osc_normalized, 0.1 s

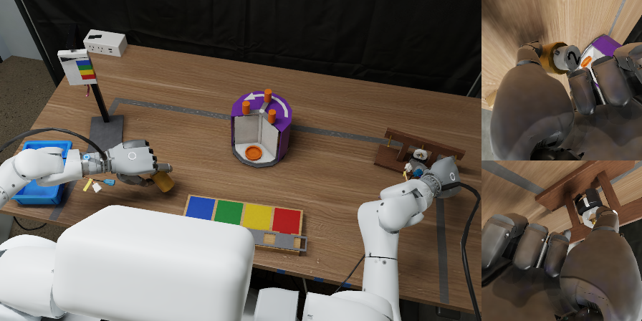R 594 -466 118, 69 12 -71, -16 99 1, 53, tips -26 -125 246, -23 -191 247, -3 -139 141, 17 -141 135, 35 -148 125. L 469 236 72, 44 -16 -88, 55 -73 41, 37, tips -62 142 224, -62 192 226, -30 149 127, -9 151 124, 10 157 116. Camera -168 -104 1093, 58 10 -81, 17 -98 0

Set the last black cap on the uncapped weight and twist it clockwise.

[0.000, 0.000, 0.000, 0.000, 0.000, 0.000, -0.09, 0.000, 0.000, 0.000, 0.000, 0.000, 0.000, 0.000, 0.000, 0.000, 0.000, 0.000, 0.000, 0.000, 0.000, 0.000, 0.022, -0.029, 0.001, 0.069, -0.055, -0.078, 1.00, 0.000, 0.000, 0.000, 0.000, 0.000, 0.000, 0.000, 0.000, 0.000, 0.000, 0.000, 0.000, 0.000, 0.000, 0.000]
